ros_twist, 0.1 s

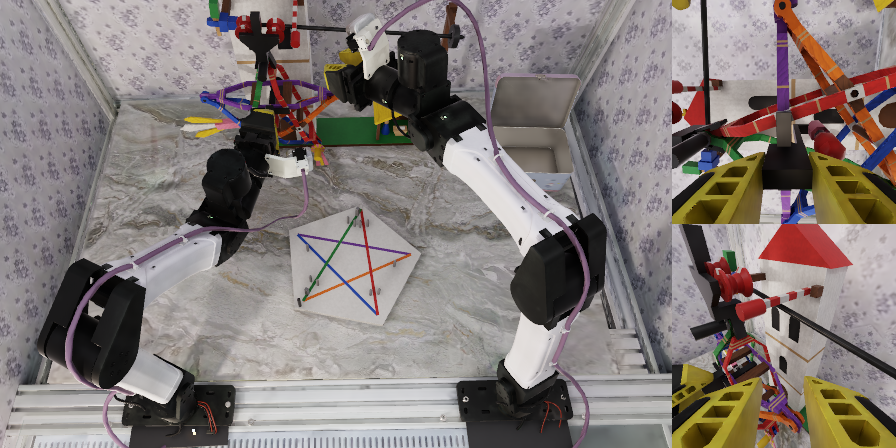R 477 2 369, 69 70 -19, 72 -70 3, 30. L 441 127 273, 97 -25 0, 1 1 -100, 30. Camera -152 2 953, 49 1 -87, -1 -100 -2

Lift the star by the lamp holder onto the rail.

right_twist: {linear: {x: 0.000, y: 0.000, z: 0.000}, angular: {x: 0.00, y: 0.00, z: 0.00}}
right_gripper: {position: 0.030}
left_twist: {linear: {x: 0.031, y: 0.006, z: -0.004}, angular: {x: 0.00, y: 0.00, z: 0.00}}
left_gripper: {position: 0.000}
